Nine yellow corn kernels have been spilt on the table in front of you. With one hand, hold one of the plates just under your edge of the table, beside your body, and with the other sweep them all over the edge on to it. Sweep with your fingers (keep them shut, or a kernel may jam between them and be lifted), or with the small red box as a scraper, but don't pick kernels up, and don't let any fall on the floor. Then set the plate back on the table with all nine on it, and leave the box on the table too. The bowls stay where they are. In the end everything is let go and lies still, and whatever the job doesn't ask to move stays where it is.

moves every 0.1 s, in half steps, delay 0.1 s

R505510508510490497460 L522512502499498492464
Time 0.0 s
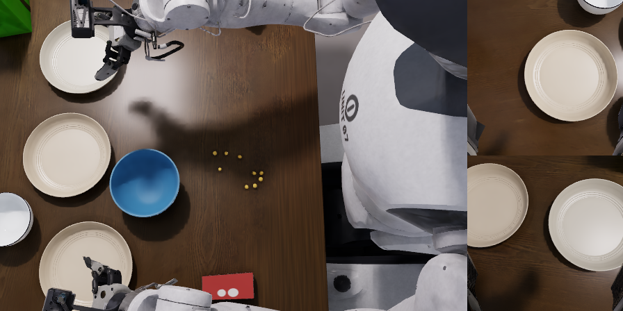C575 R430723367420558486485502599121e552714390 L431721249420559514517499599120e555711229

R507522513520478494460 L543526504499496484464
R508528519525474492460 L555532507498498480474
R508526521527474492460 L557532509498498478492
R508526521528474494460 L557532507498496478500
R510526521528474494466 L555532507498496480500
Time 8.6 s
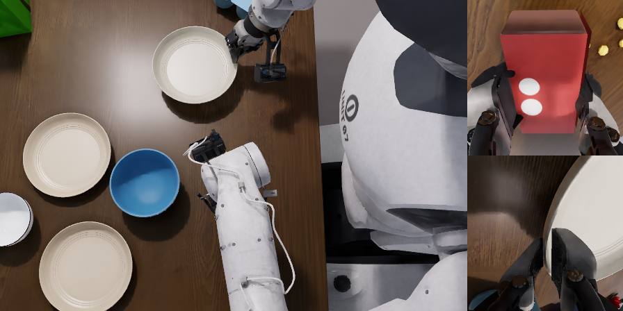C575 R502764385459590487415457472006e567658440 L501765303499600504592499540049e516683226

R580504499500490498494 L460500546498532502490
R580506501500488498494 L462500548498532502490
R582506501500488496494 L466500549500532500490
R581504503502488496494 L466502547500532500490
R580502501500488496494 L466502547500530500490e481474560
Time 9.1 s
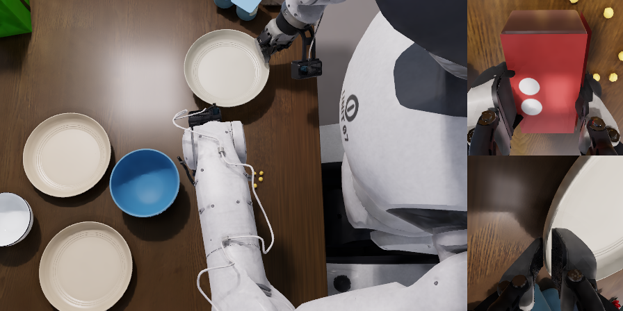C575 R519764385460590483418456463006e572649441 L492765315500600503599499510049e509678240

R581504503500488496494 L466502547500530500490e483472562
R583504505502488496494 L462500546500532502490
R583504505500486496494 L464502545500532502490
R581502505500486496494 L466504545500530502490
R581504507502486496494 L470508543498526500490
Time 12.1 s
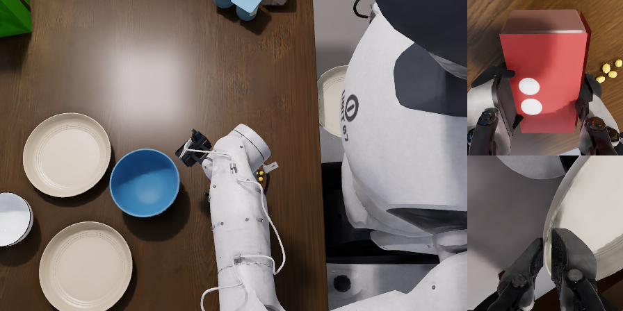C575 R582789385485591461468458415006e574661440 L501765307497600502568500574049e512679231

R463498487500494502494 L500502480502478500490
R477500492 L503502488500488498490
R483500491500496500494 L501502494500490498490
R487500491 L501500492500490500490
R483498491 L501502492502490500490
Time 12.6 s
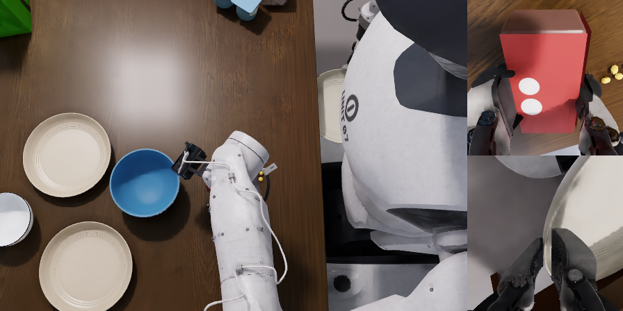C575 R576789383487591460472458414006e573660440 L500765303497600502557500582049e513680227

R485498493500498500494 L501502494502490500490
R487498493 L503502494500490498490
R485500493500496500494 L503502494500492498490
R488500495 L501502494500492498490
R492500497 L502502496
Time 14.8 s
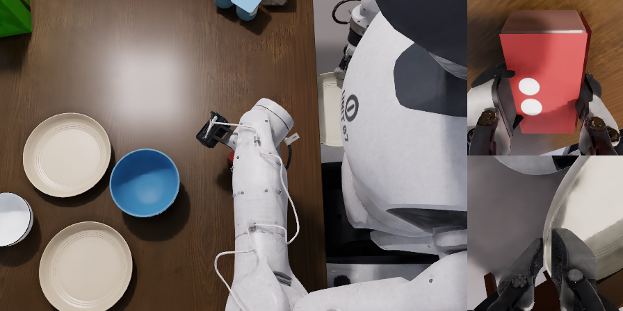C575 R572789382488591460474458413006e572660440 L512770322497600503562499579049e515687244

L545502552500516500490
L545502552500516500490
L547502552498516500490
L549500550498518500490
L551500550500520500490
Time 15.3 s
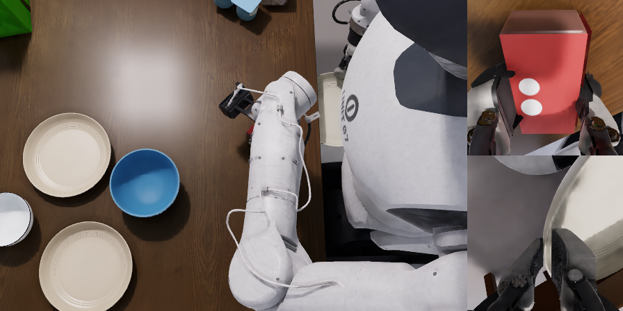C575 R572789382488591460474458413006e572660440 L523770335498600503571500570049e516688257

L550500546500522500490
L552502546500522500490
L552502544500524500490
L552500542500528500490
L532500523498518500490
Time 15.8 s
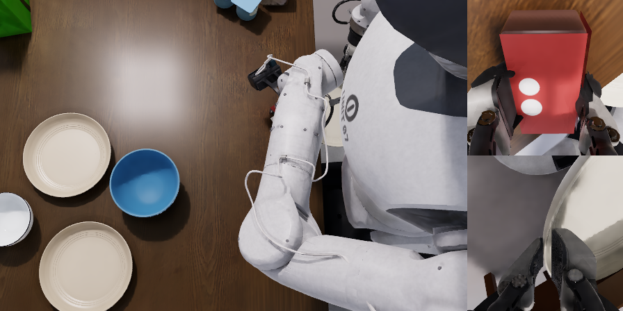C575 R572789382488591460474458413006e572660440 L536770347498600504584499555049e520688270

L528500518498516500490
L530502519500520500490
L526500518500516500490
L521502512500516502490
L521502512500520502490
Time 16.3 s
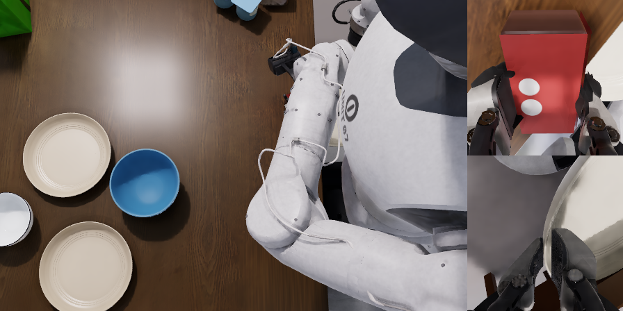C575 R572789382488591460474458413006e572660440 L543770352499600504591499542049e522687276

L523500512500520500490
L515500509498514500490
L513500507498512500490
L513500507500512500490
L514500505500514500490
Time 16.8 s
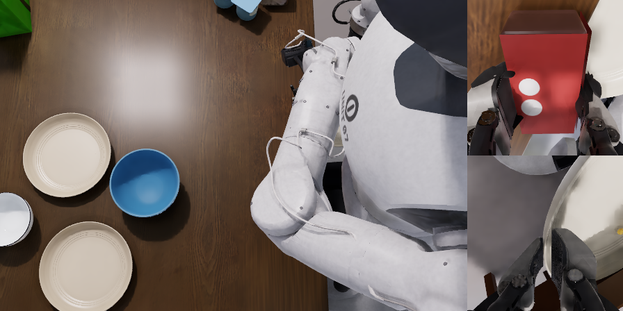C575 R572789382488591460474458413006e572660440 L547770354500600504596499529049e524686280

L515500507500514502490
L513500507500514502490
L506500503500510500490
hold
hold
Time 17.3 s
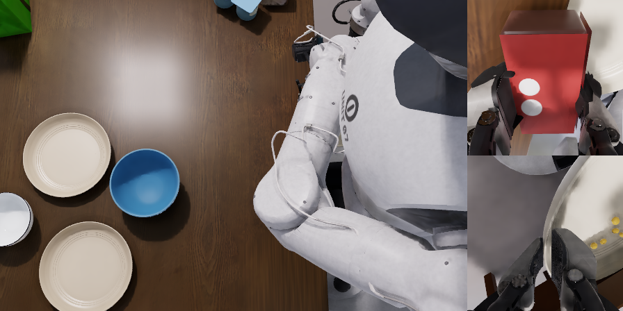C575 R572789382488591460474458413006e572660440 L550770356500600504598499520049e525686282

hold
hold
hold
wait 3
R523500510500504500494 L483482489
R546500518500510500494 L466466477500498500490
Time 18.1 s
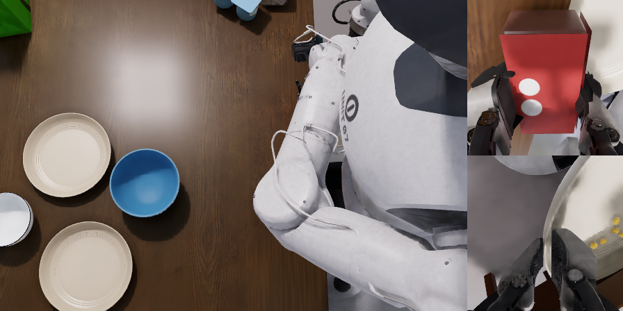C575 R572789382488591460474458413006e573660440 L550770355500600504598499519049e524685281

R565500526500510498494 L456466462500492500490
R564500524500510498494 L458476454500490500490
R563498527502512500494 L461488445500486500490
R562496525500512500494 L463494443500484500490
R548472518500512498494 L465498441500484500490e471486442
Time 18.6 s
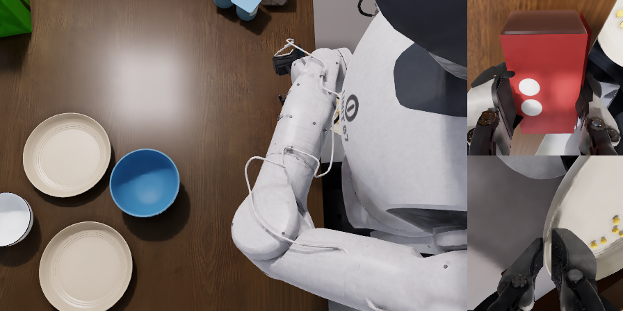C575 R586788387483590461465457417006e574660440 L539764344499600503596500527049e516683270

R531448509502514498494 L463498443500484500490e471482442
R518434504500516500494 L460498439500484502490
R518432502500516500494 L462498439500482500490
R512432505500514500494 L465498441500482500490
R506430501500514498494 L463498443502484500490
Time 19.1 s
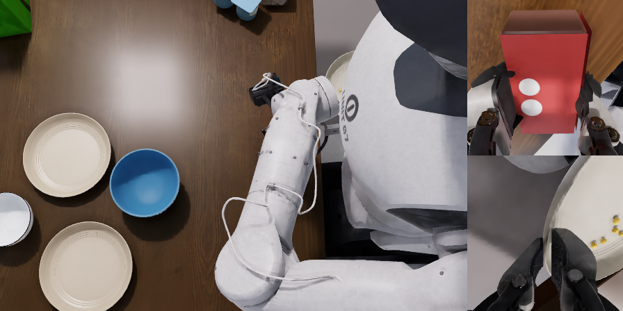C575 R592775388478590463455457422006e573653441 L530764329499600503591500541049e511680255

R478448504502512498494 L465498443502484500490
R452466502500508500494 L465498441500482500490
R430486502 L467498441500482500490
R422496501 L465498441502482500490
R420498501 L466498439502480500490
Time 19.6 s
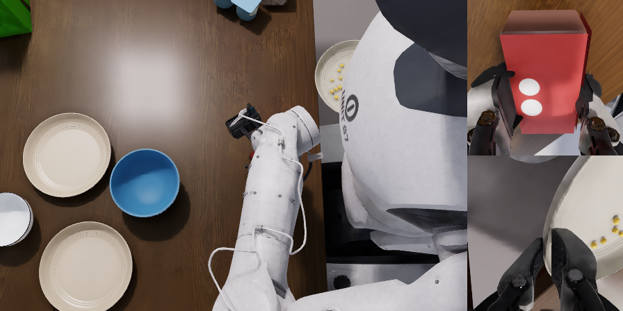C575 R584766388477591465448458425006e571641441 L521764315498600503584500554049e510678239

R420498501 L468498439500480500490
R422498501 L470498438500480498490
R420498501 L468498439500480500490
R420498501 L468498439500478500490
R420498501 L472498438500478500490
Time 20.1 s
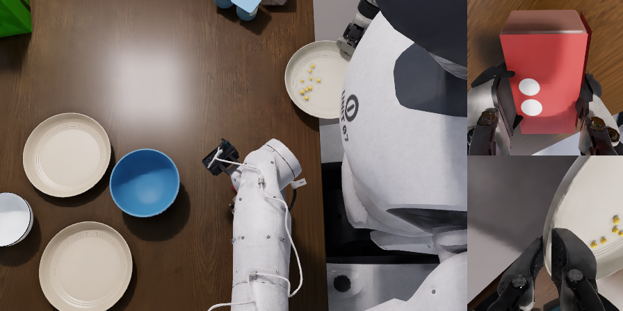C575 R567766388477591465448458426006e571636440 L512764299498600502573500568049e513676223

R420498501 L474500438502478500490
R420498501 L476500438502478500490
R420498501 L476500436500478498490
R420496501e494504501 L476498438500478498490
R420498501e492508501 L474500438500478500490e540500450
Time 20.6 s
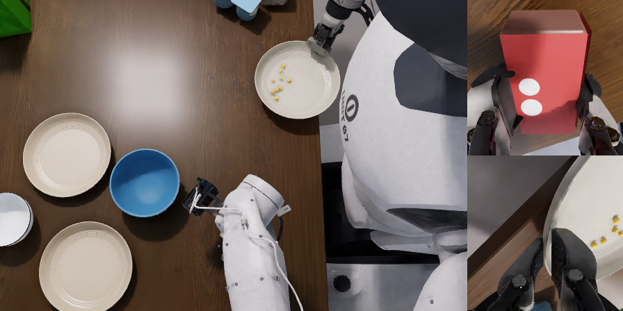C575 R549766388477591465448458426006e571636440 L505764283497600502559500581049e519674209

R424498501 L476500436500478500490e544502452
R426500501 L480504436502476500490
R422500501 L478506438502476500490
R436518502 L484526455500484500490
R452534500 L489544469500490500490
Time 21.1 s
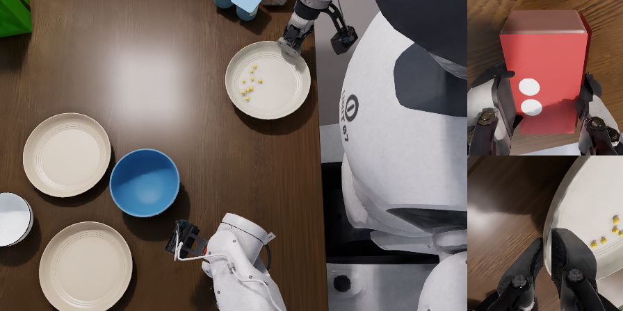C575 R532767388477591465448458425006e571640441 L498765268496600502542500591049e528673199

R476526500 L501532486
R486508501 L503512494
R494500505502500502524 L500502500500500498528
R494500505502500502524 L500502500500500498528
R496500504502500500519 L502500500500498500524
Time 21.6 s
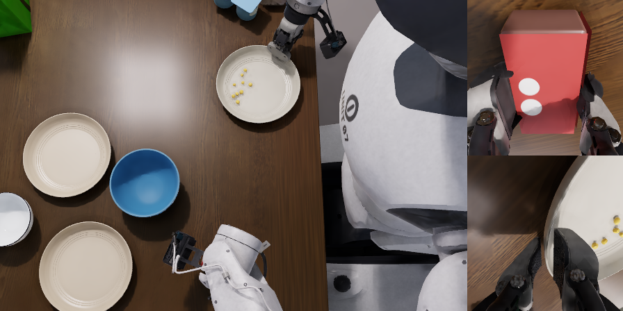C575 R528770388476591465449458425018e570645441 L498770265497600502540500592060e530674198

R496500502 L500498500500498500507
R496500502
R498500502
hold
R505474510 L500472500
R512448519 L500444500
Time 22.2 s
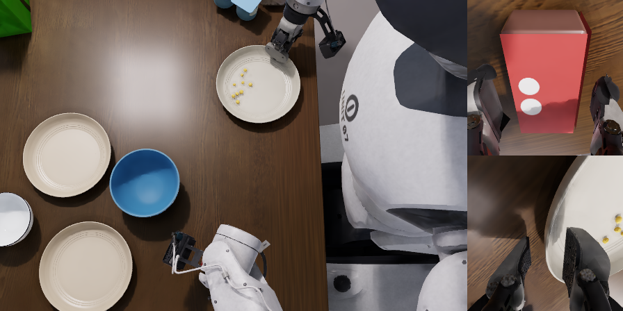C575 R528770388476591465449458425028e571644441 L498769265497600502539500592075e530674198

R521426530 L496416502
R527416536 L496404502e504466480
R518448524 L494438503e505482488
R509484511 L492478503
hold
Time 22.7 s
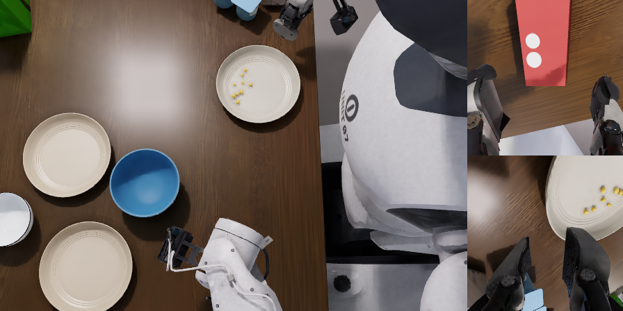C575 R532755394476591466449458425028e572626438 L498753265497600502539499592075e530668195

hold
hold
hold
hold
hold
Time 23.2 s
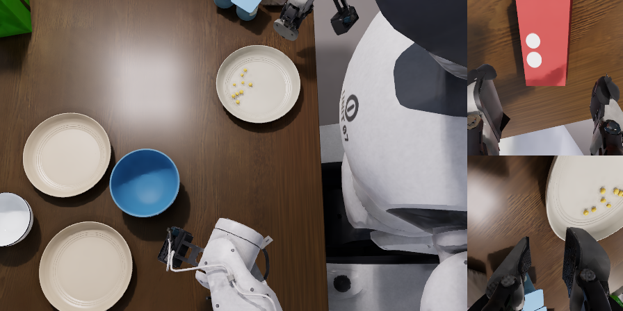C575 R532755394476591466449458425028e572625438 L498753265497600502539499592075e530668195

hold
hold
hold
hold
hold
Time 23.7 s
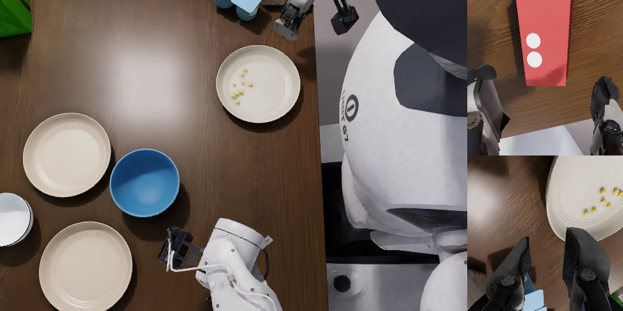C575 R532755394476591466449458425028e572625437 L498753265497600502539499592075e530668195

hold
hold
hold
hold
hold
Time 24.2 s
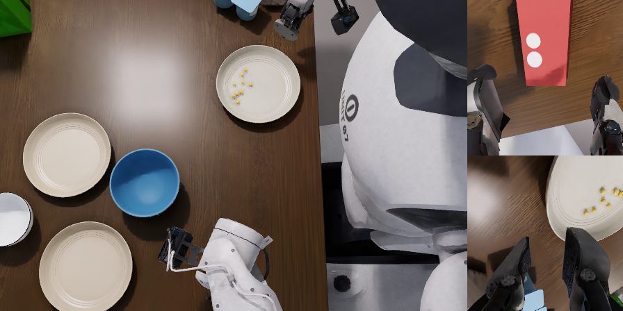C575 R532755394476591466449458425028e572625437 L498753265497600502539499592075e530668195

done
